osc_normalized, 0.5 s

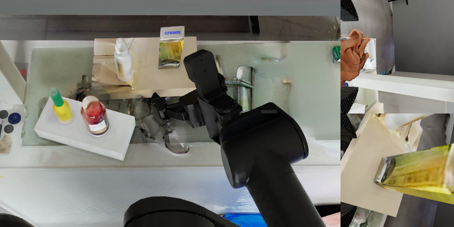R 442 -261 11, 68 36 -64, 47 -88 0, 105. L 260 222 164, 95 -15 -27, -15 -99 1, 105. Camera 5 -214 857, 40 -4 -92, -2 -100 3

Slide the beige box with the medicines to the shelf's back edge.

[-0.089, -0.047, 0.004, 0.006, 0.015, 0.016, -1.00, 0.000, 0.000, 0.000, 0.000, 0.000, 0.000, -1.00]
